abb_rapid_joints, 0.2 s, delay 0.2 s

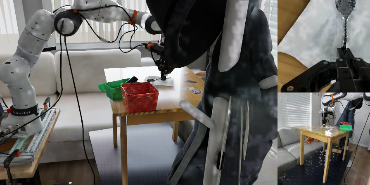R joints -3 35 11 -71 -6 100 -22, 699 52 24, -10 0 -100, -49 87 5, 7. Camera 484 -1229 472, 6 92 -38, 100 -7 0
MoveAbsJ [-3.4,34.7,10.9,-71.2,-5.6,100.4,-21.6], vmax, fine, tool0;
g_MoveTo 7.4;

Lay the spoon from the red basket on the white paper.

MoveAbsJ [-3.3,33.4,10.6,-73.8,-7.5,103.1,-21.3], vmax, fine, tool0;
g_MoveTo 24.0;
